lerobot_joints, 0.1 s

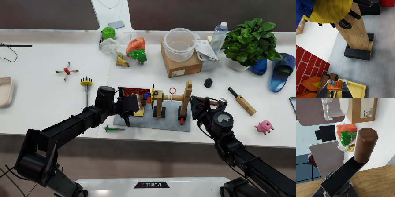R joints 20 66 21 33 -3 95, 343 -171 173, 90 37 -23, -25 2 -97, 22. L joints -21 98 53 2 34 54, 364 56 95, 35 -74 -58, -92 -17 -34, 13. Camera -20 -14 863, 48 3 -88, -2 -100 -4
{"right_j1.pos": 19.7, "right_j2.pos": 66.3, "right_j3.pos": 21.2, "right_j4.pos": 33.0, "right_j5.pos": -2.9, "right_j6.pos": 94.6, "right_grip.pos": 25, "left_j1.pos": -21.3, "left_j2.pos": 98.1, "left_j3.pos": 53.2, "left_j4.pos": 1.9, "left_j5.pos": 34.0, "left_j6.pos": 54.0, "left_grip.pos": 15}

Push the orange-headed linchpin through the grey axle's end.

{"right_j1.pos": 19.7, "right_j2.pos": 66.3, "right_j3.pos": 21.2, "right_j4.pos": 33.0, "right_j5.pos": -2.9, "right_j6.pos": 94.6, "right_grip.pos": 1, "left_j1.pos": -20.4, "left_j2.pos": 102.7, "left_j3.pos": 60.8, "left_j4.pos": -2.4, "left_j5.pos": 38.6, "left_j6.pos": 65.2, "left_grip.pos": 0}
